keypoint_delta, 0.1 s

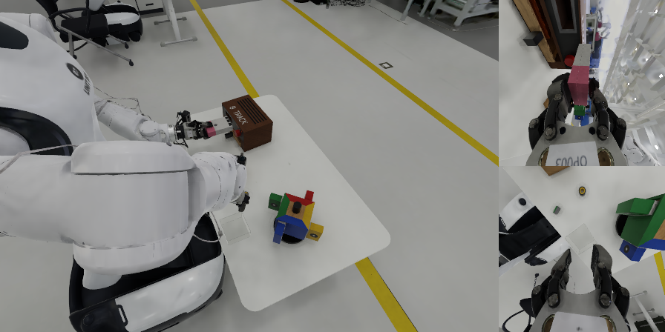R -46 678 390, 7 95 30, 98 0 -21, 38. L -173 726 786, 95 10 29, 10 -99 3, 28. Camera 865, 0 78 62, 100 0 0

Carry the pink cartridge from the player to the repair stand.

R500500500504500499496500501 L503491476501517490505485491
